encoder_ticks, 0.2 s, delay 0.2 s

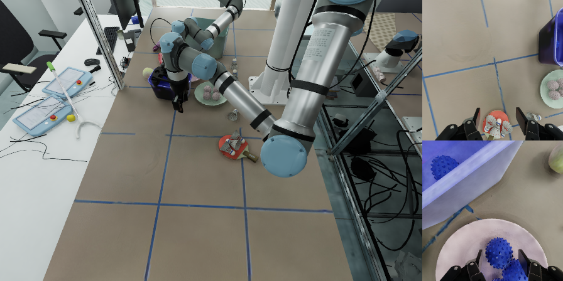R joints 41 -42 69 -79 117 16, 585 -130 45, 1 0 -100, 67 -74 0, 70. L joints -67 -106 -117 -72 -136 -21, 501 444 297, -2 -7 -100, -22 -97 7, 69. Camera 369 1119 988, 0 -58 -82, -100 -2 1
2516,1569,2828,1145,3379,2231,70,1284,847,720,1232,501,1809,69

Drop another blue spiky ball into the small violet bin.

2511,1572,2812,1158,3378,2228,30,1284,847,720,1232,501,1809,70
